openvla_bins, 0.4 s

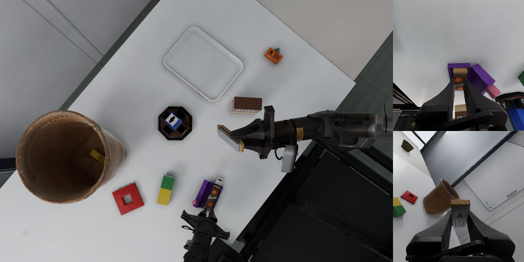R 100 20 617, -99 15 -2, -9 -71 -70, 26. L 40 275 877, 19 -37 91, -90 -44 1, 18. Camera 938, 0 -7 -100

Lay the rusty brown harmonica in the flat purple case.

128 128 128 128 128 128 0 124 123 109 125 98 177 0
